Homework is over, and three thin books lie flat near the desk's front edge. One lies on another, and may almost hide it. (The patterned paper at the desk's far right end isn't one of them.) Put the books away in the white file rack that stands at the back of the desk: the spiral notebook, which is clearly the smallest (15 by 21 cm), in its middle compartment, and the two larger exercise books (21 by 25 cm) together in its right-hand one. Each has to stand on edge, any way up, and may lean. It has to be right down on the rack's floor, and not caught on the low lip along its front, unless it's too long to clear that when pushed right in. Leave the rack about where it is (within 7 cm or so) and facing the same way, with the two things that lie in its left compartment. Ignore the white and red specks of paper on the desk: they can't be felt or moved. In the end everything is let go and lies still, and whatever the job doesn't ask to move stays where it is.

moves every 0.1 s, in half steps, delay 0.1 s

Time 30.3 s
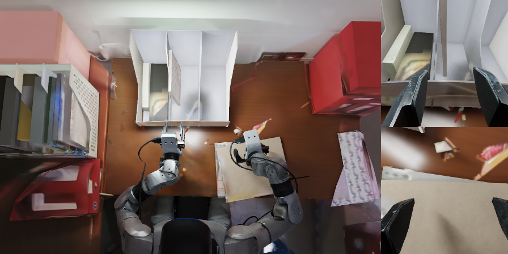C579 R547783286492590542598499520083e569738232 L481759303504526597599490499045e443761233

R497518526499502498500 L470494492
R496518529 L470492492
R492516530499502498500 L472490491
R494516529 L470490492
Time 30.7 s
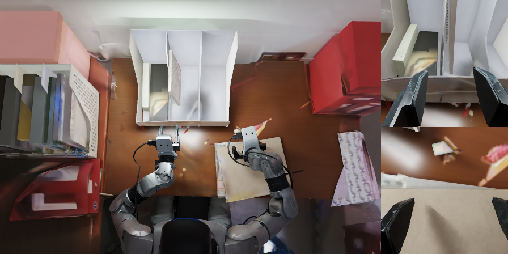C579 R546789289493592539598499519083e566739236 L476760301503526596600491499045e439761230

R494516529499500498500 L470490492
R498506523 L479490497
R498496519 L478490495
R497490512 L470490492
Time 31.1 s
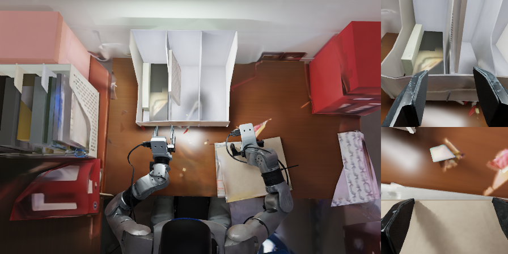C579 R546792290494593537598499518083e564740238 L473759300503526596600490499045e436760228

R493486514506500499500 L463490491
R493486514506500499500 L465488492
R493486512e503488505 L468488493
R493486512e504488505 L471488494
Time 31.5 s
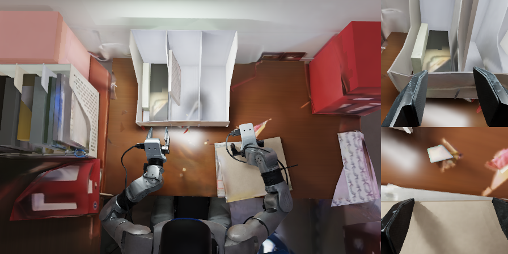C579 R546791291496592538598497518083e564740238 L468759298503527596600490499045e432759225

R492492506 L473488495
R494498501 L473488495
L475488494
L478490495
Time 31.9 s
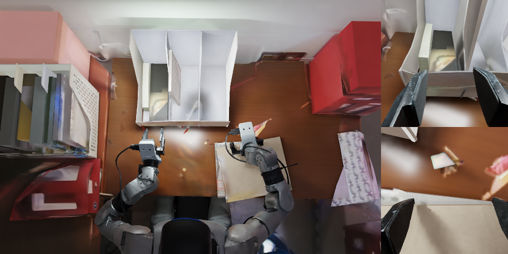C579 R545790292494592539598498518083e565739239 L464759297503527596599490499045e429757222

L479490497
L479490497
L480490496
L483490497
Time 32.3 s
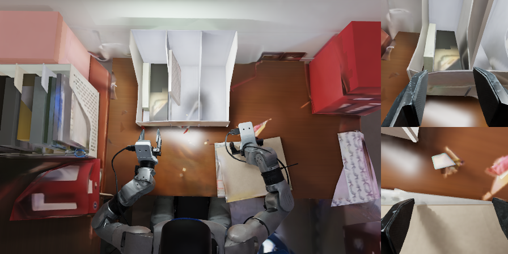C579 R545790292494592539598498518083e565739239 L461759296503527596599489499045e427756220

L483490497
L483490497
L483490497
L483490497
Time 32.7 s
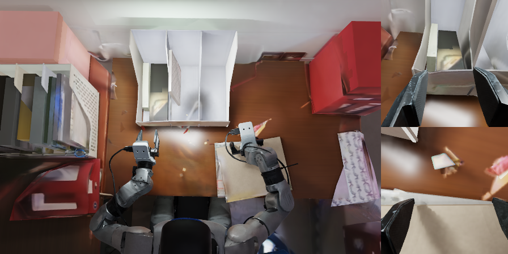C579 R545790292494592539598498518083e565739239 L460759296503526596599489499045e426755218

L481490498
L483490497
L483490497
L483490497
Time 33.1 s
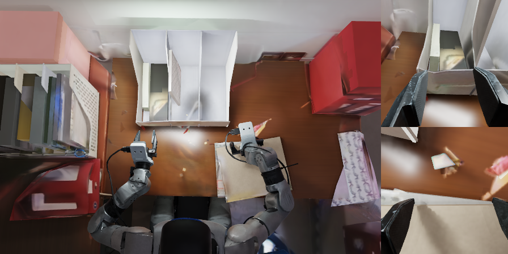C579 R545790292495592539598498518083e565739239 L458759295503527596599489499045e425754217

L481490498
L486490498
L488490499
L491490500
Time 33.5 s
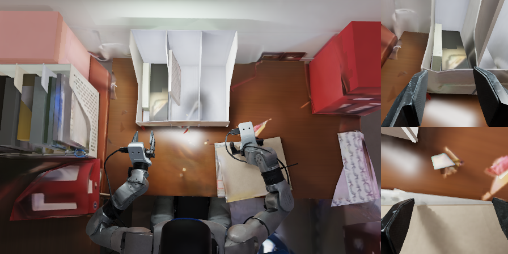C579 R545790292495592539598498518083e565739239 L457759295504526596599489499045e425754216

L493490499
L493492499
L493492499
L493494499
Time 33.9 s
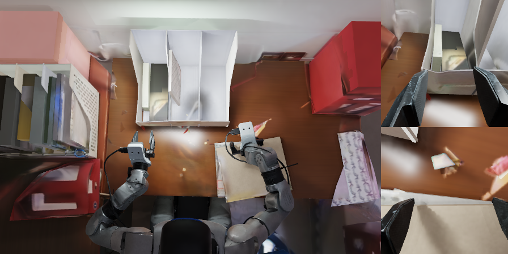C579 R545790292495592539598498518083e565739239 L457758295503526597599488500045e424753216

L496496500
hold
hold
hold
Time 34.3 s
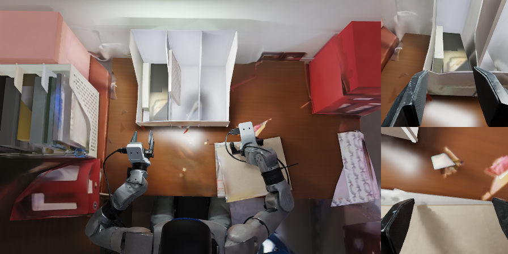C579 R545790292495592539598498518083e565739239 L456758295503525597599488500045e424753216

R502508499
R502512499
R504516500
R505520497
R505520496
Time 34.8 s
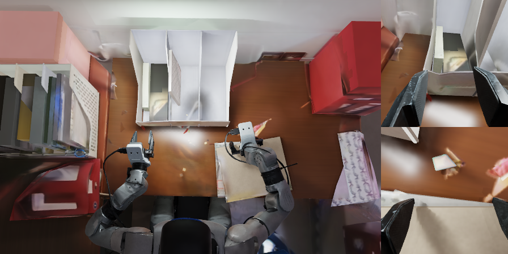C579 R545792292494591540598498519083e564739238 L456758295503525597599488500045e424753216

R505518496
R505518496
R505516496
R507514492
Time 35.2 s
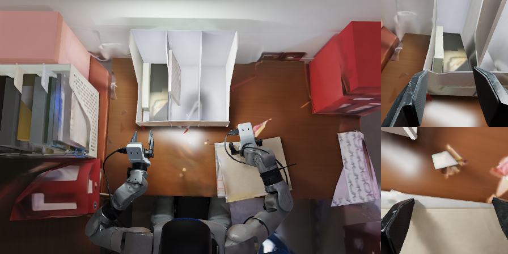C579 R545793292494591540598499519083e564740238 L456758295503525597599488500045e424753216

R506510490
R507508488
R506508484
R507508481
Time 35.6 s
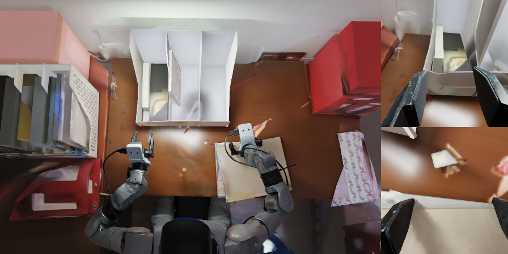C579 R545793292494591541598499518083e565740237 L456758295503525597599488500045e424753216

R508510479
R508510479
R508510479
R506510480495500498500
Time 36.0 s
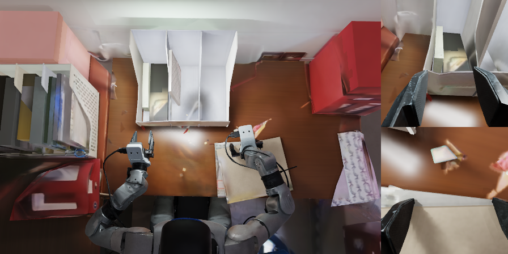C579 R545793291494591542598498518083e566740236 L456758295503525597599488500045e424753216

R507510481493500499500
R506512484493500499500
R506512484493500499500
R505512487
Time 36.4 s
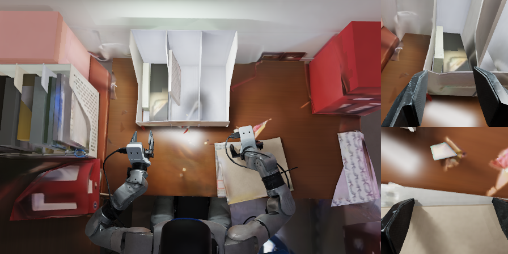C579 R546793290494591542598498518083e566740235 L456758295503525597599488500045e424753216

R505512487
R505510487
R506510488
R504510489
R504510489
R503508492
R503508492
R503508492
R502508490
R502508490
R502508490
R502508490
R502508490
R503510496487500500500
R502510504477498498500
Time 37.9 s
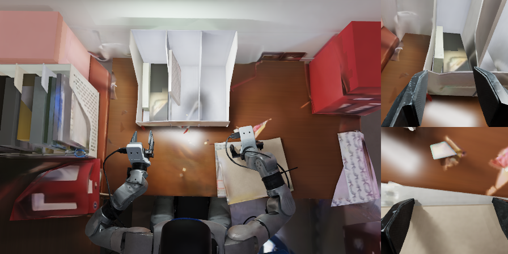C579 R546793290494592538598499519083e565739238 L456758295503525597599488500045e424753216

R503512501474498497500
R505512496477500498500
R508508485486502498500
R509508473492502497500
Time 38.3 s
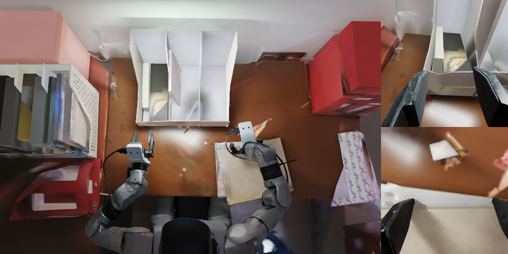C579 R546794290494596529598501519083e563738241 L456758295503525597599488500045e424753216

R510506464495502498500
R509506467493502499500
R506508466493500499500
R506508462493500499500
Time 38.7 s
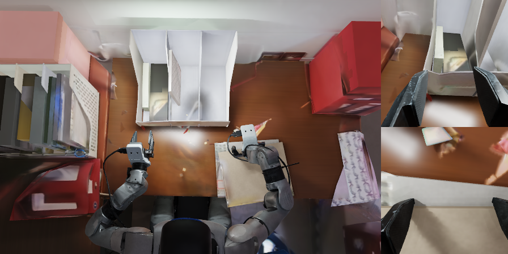C579 R548794286495596528599501516083e565738238 L456758295503525597599488500045e424753216

R506508457493500499500
R504508463493500499500e516496482
R504508463493500499500e516496482
R503510461493500499500
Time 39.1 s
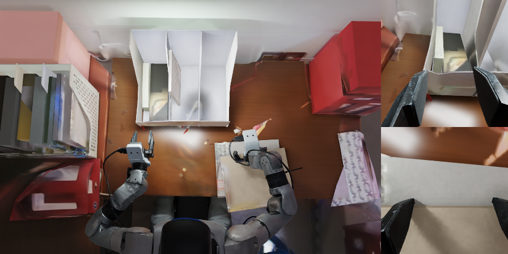C579 R549794281496596526599500515083e567738235 L456758295503525597599488500045e424753216

R503508461493500499500
R503510461491500500500
R503510463491500500500
R500498476496500500500
